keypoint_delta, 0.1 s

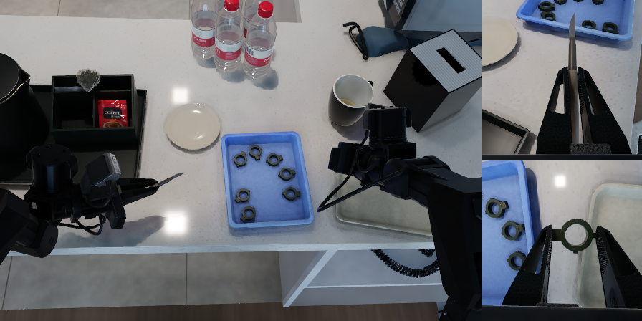R 266 800 441, -15 81 56, 98 20 -3, 36. L -101 794 365, 88 30 36, 38 0 -93, 9. Camera 885, 7 88 47, 100 -8 0

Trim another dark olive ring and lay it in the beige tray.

R520541506581513502512492500 L498500501496500506503500491
